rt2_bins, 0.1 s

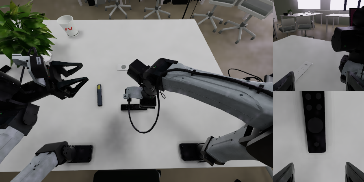R 227 -45 92, 0 10 -99, 100 -3 0, 60. L 260 182 292, 47 -88 0, -88 -47 1, 64. Camera 55 -2 567, 44 -1 -90, -2 -100 0

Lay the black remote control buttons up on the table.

0 128 126 132 131 129 128 99 128 128 128 128 128 128 88
